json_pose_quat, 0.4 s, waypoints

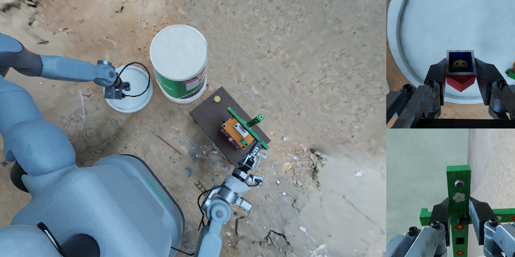R 500 -116 451, 95 30 -1, 0 -2 -100, 22. L 233 546 107, 11 11 -99, -72 70 0, 30. Camera 274 3 1205, 9 11 -99, 77 -64 0
{"right": {"position": [0.500, -0.116, 0.451], "rotation": [0.564, -0.575, 0.416, -0.422], "gripper": 0.022}, "left": {"position": [0.233, 0.546, 0.107], "rotation": [0.071, -0.389, 0.918, 0.031], "gripper": 0.030}}

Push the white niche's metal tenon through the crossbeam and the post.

{"right": {"position": [0.500, -0.116, 0.450], "gripper": 0.000}, "left": {"position": [0.260, 0.405, 0.191], "rotation": [0.113, -0.317, 0.942, 0.018], "gripper": 0.000}}
